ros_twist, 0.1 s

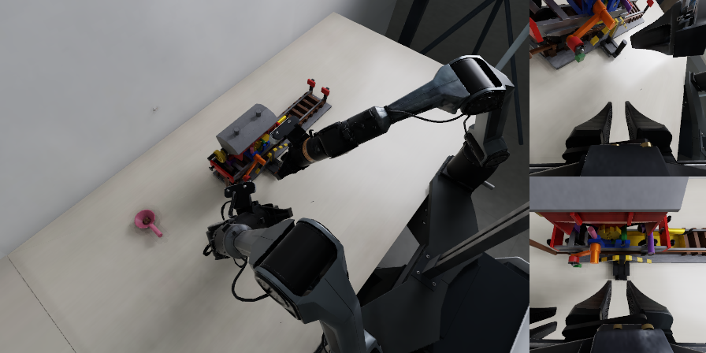R 371 8 86, 52 -1 -86, -4 -100 -1, 25. L 317 136 57, 6 -72 -69, -69 -53 50, 22. Camera 103 413 797, 34 -40 -85, -76 -65 0

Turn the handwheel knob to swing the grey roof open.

right_twist: {linear: {x: 0.002, y: -0.004, z: 0.000}, angular: {x: 0.00, y: 0.00, z: 0.00}}
right_gripper: {position: 0.026}
left_twist: {linear: {x: 0.000, y: 0.000, z: 0.000}, angular: {x: 0.00, y: 0.00, z: 0.00}}
left_gripper: {position: 0.022}
